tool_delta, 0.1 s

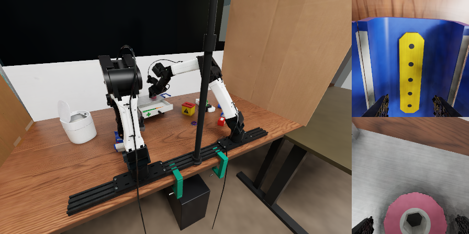R -155 375 931, -51 77 39, 60 0 80, 67. L -252 479 573, 1 100 -1, 35 -1 -94, 33. Camera 528, 0 51 86, 100 0 0

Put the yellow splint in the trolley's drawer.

R503500506500501500501 L499500515500499498499
